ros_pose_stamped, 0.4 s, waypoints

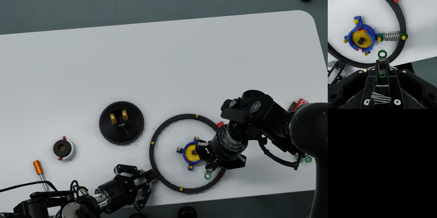R 273 -129 77, -23 23 -95, -45 -89 -10, 16. L 271 38 21, 34 -75 -57, 91 41 0, 20. Camera 159 14 1044, 28 -4 -96, -13 -99 0
right_pose: {position: {x: 0.2732, y: -0.1292, z: 0.0766}, orientation: {x: -0.961, y: 0.223, z: 0.141, w: 0.085}}
right_gripper: {position: 0.0157}
left_pose: {position: {x: 0.2714, y: 0.0377, z: 0.0205}, orientation: {x: 0.481, y: 0.745, z: -0.250, w: 0.388}}
left_gripper: {position: 0.0205}

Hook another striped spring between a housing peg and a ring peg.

right_pose: {position: {x: 0.2669, y: -0.0923, z: 0.0722}, orientation: {x: -0.954, y: 0.241, z: 0.150, w: 0.097}}
right_gripper: {position: 0.0000}
left_pose: {position: {x: 0.2715, y: 0.0377, z: 0.0205}, orientation: {x: 0.481, y: 0.745, z: -0.250, w: 0.388}}
left_gripper: {position: 0.0000}
